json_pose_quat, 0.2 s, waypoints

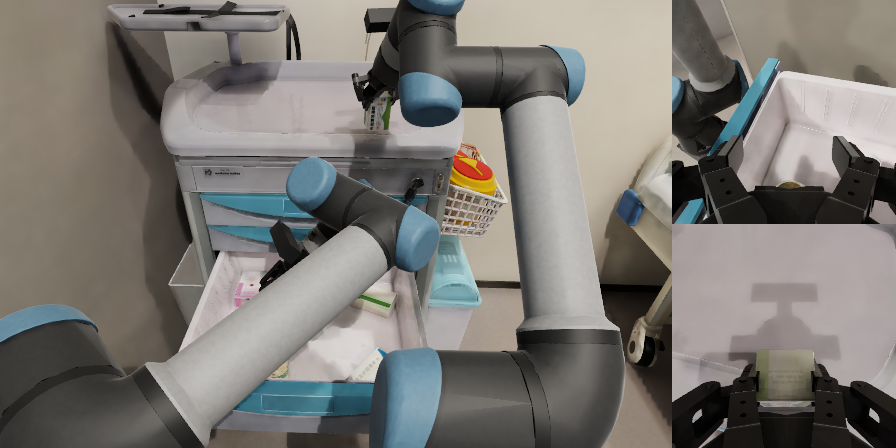R 689 -68 1013, 67 18 -72, 26 -97 0, 33. L 399 141 722, -33 67 -66, 93 34 -13, 70. Camera -104 -12 1270, 83 3 -56, 3 -100 0
{"right": {"position": [0.689, -0.068, 1.013], "rotation": [0.049, -0.919, -0.121, -0.371], "gripper": 0.033}, "left": {"position": [0.399, 0.141, 0.722], "rotation": [0.368, -0.545, -0.730, -0.186], "gripper": 0.070}}

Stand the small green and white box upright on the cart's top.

{"right": {"position": [0.695, -0.067, 1.011], "rotation": [0.050, -0.919, -0.121, -0.371], "gripper": 0.000}, "left": {"position": [0.401, 0.133, 0.714], "rotation": [0.380, -0.494, -0.759, -0.188]}}
